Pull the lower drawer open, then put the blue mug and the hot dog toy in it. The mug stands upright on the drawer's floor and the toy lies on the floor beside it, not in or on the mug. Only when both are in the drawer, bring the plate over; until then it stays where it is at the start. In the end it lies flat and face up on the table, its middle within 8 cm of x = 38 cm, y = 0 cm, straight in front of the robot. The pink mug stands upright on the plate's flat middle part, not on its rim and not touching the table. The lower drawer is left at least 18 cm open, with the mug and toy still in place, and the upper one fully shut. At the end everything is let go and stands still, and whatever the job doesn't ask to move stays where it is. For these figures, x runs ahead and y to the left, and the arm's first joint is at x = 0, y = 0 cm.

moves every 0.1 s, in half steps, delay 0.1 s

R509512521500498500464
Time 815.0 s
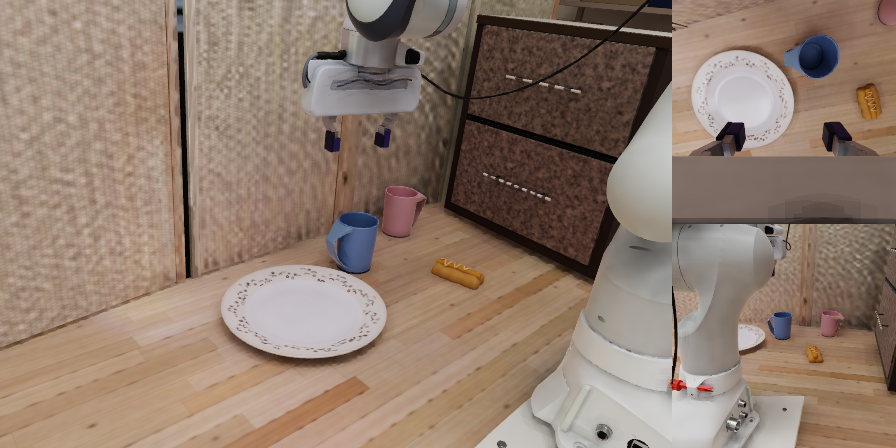C524 R512559465498600502586501552080e590453387

R518526545500496500464
R526538567502494499478
R530548584500492497500
R528548588500492497500
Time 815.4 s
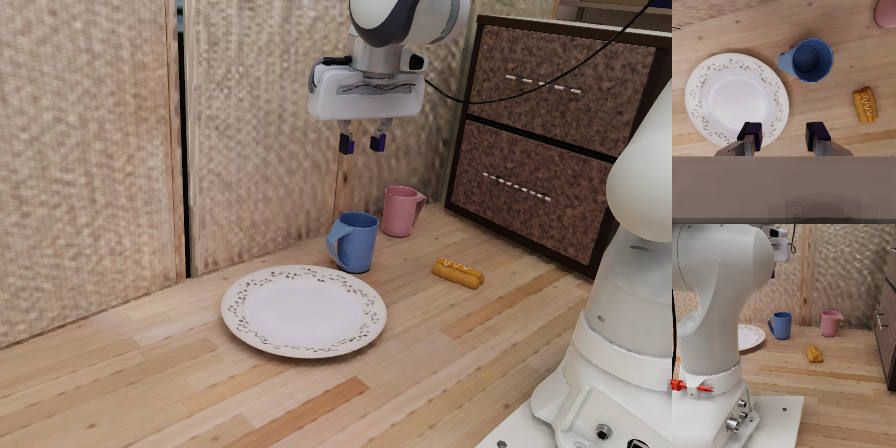C524 R515562469498600501585501552045e589454390

R526548592502492496500
R524546594502492496500
R523544589502490496500
R525544591503490497500
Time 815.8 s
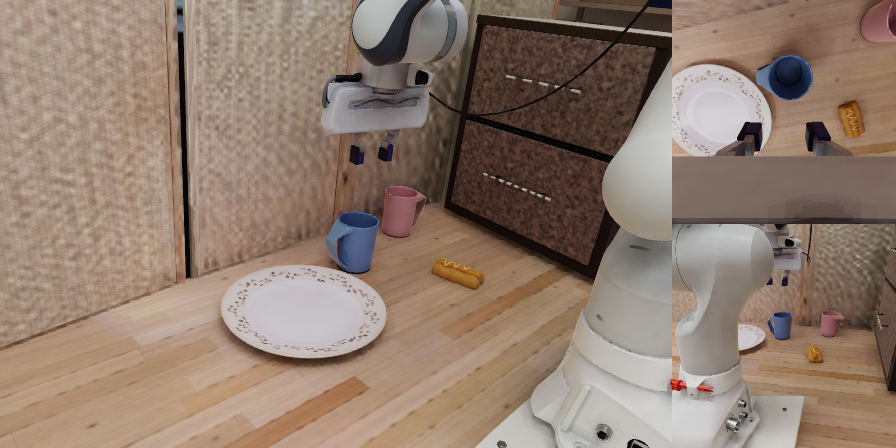C524 R520569481499600501584500554045e583455398

R524546594503490497500
R525544591503490497500
R525546591500490497500
R523546592500490497500
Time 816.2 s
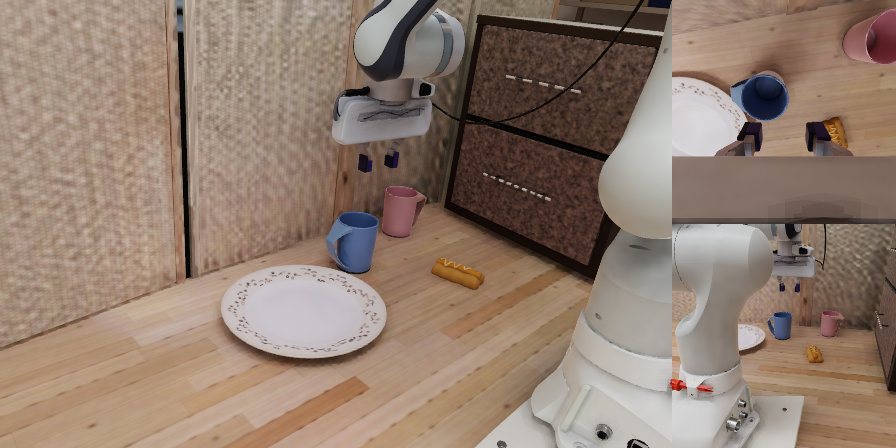C524 R525576493501600502582498557045e578458406

R523546592502492499500
R523546592502492499500
R523548592500492500500
R521546589500492500500
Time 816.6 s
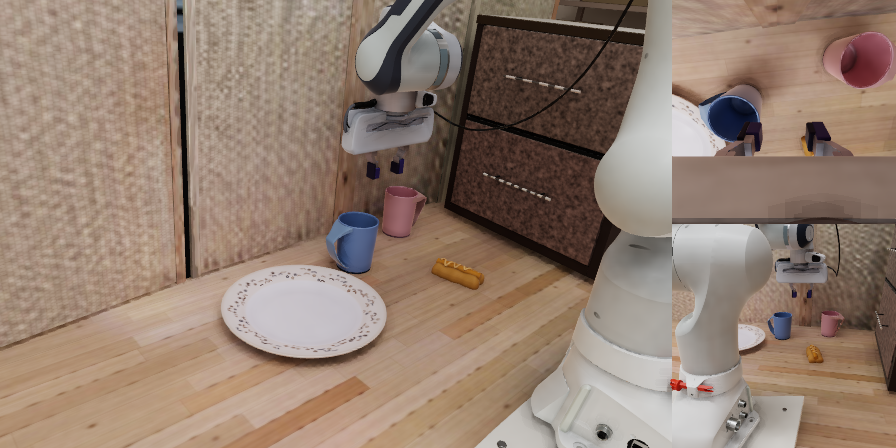C524 R530583505503600502580496560045e574463415

R519546590501492502500
R517542584500492503500
R512538575500494503500
R509532565498496504500
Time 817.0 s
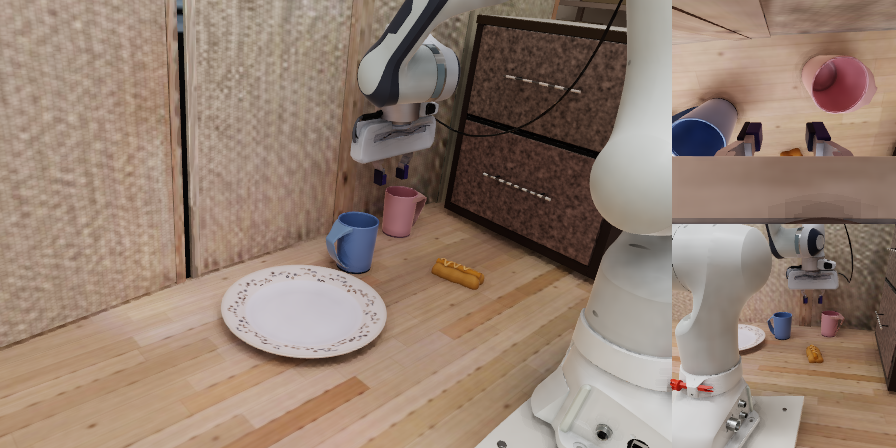C524 R535590516505600503578494563045e571468424

R502520547
R500516538499496506500
R498512532
R498510530
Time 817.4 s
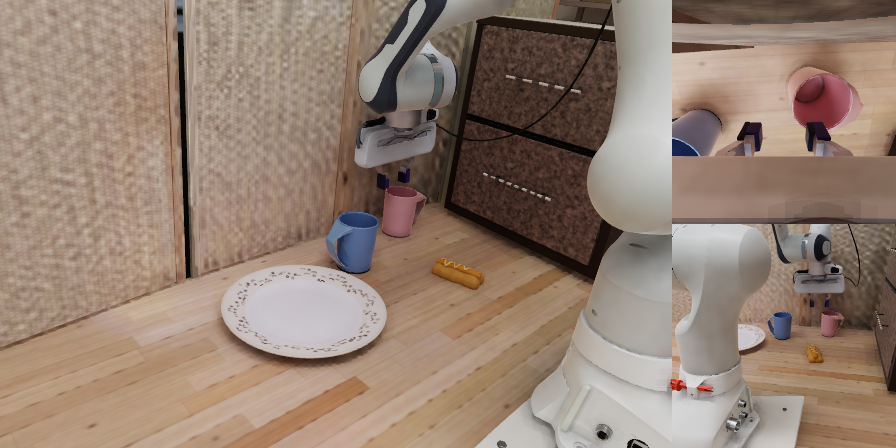C524 R537594522505600503577494564045e570472429

R499510527
R499510527
R497510525498498504500
R497510525
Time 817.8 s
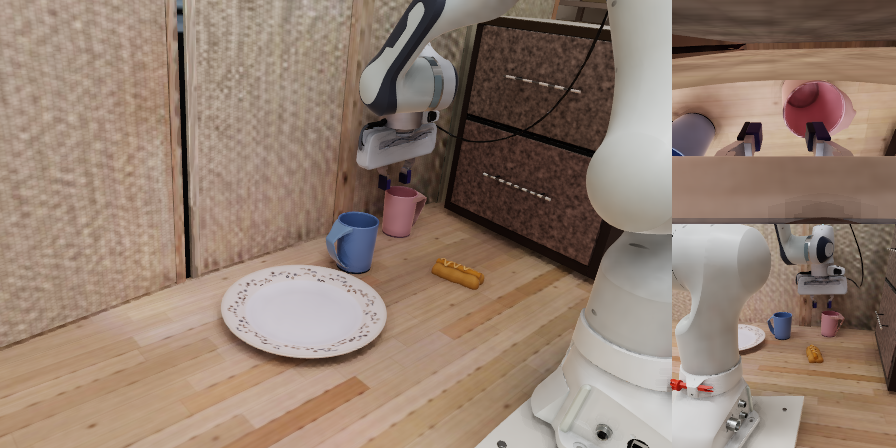C524 R538595525505600503576494564045e569474431

R496508524
R495506517
R494502512
R493500508
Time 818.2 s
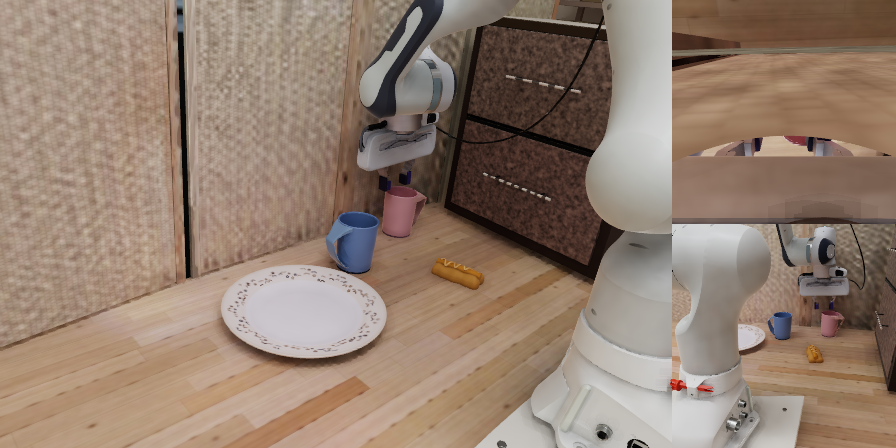C524 R539596527506600503576494564045e569475433

R493498508
R494498505
R495498504
R497500503
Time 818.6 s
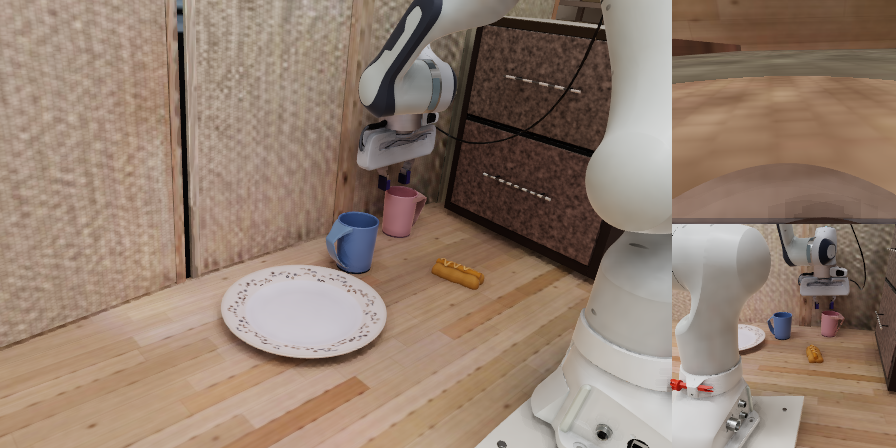C524 R538596528504600503576495565045e569476433

hold
hold
hold
hold
